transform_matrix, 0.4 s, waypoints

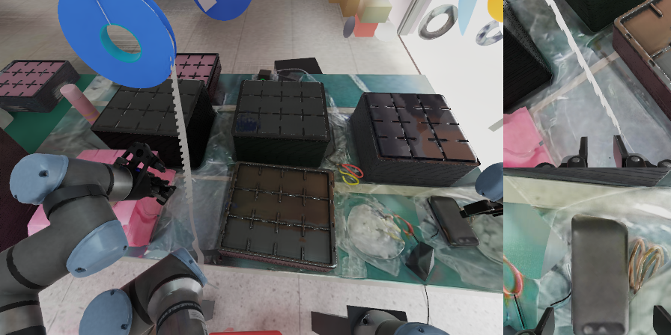R 346 -622 119, 8 1 -100, 12 -99 0, 87. L 321 289 222, 43 -17 -89, -55 -83 -11, 27. Camera 66 1 750, 53 9 -84, 9 -99 -4
right matrix: 0.989 0.122 0.082 0.346 0.121 -0.993 0.011 -0.622 0.083 -0.001 -0.997 0.119; gripper: 0.087
left matrix: 0.718 -0.550 0.427 0.321 -0.536 -0.828 -0.165 0.289 0.444 -0.110 -0.889 0.222; gripper: 0.027

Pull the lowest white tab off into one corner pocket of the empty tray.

right matrix: 0.989 0.122 0.083 0.346 0.121 -0.993 0.012 -0.622 0.084 -0.001 -0.996 0.119; gripper: 0.088
left matrix: 0.875 -0.296 0.383 0.280 -0.171 -0.929 -0.329 0.276 0.453 0.223 -0.863 0.146
